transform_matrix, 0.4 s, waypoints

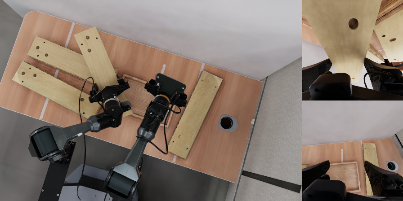R 371 -191 193, 56 -6 -83, -11 -99 0, 99. L 317 52 129, 57 42 -70, -65 75 -8, 91. Camera 137 -197 1521, 12 4 -99, 33 -94 0
right matrix: 0.823 -0.105 0.559 0.371 -0.085 -0.994 -0.061 -0.191 0.562 0.003 -0.827 0.193; gripper: 0.099
left matrix: -0.494 -0.655 0.572 0.317 -0.506 0.752 0.424 0.052 -0.707 -0.080 -0.702 0.129; gripper: 0.091

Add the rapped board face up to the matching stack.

right matrix: 0.933 -0.122 0.340 0.364 -0.115 -0.992 -0.042 -0.289 0.342 0.000 -0.940 0.097; gripper: 0.100
left matrix: -0.273 -0.928 0.252 0.346 -0.809 0.363 0.463 0.143 -0.521 -0.077 -0.850 0.119; gripper: 0.051
